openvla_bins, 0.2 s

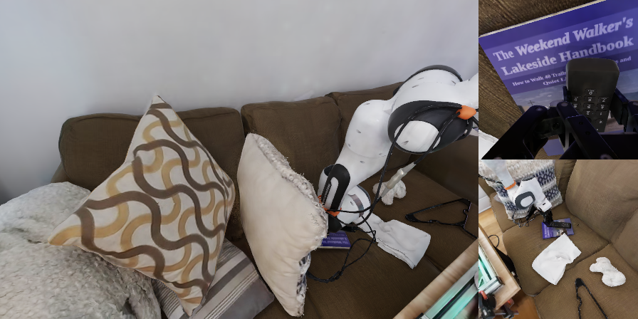R 352 276 1065, 13 70 70, -95 -12 29, 42. Camera 858, 6 -82 -57

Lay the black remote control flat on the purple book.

128 136 130 128 128 128 9
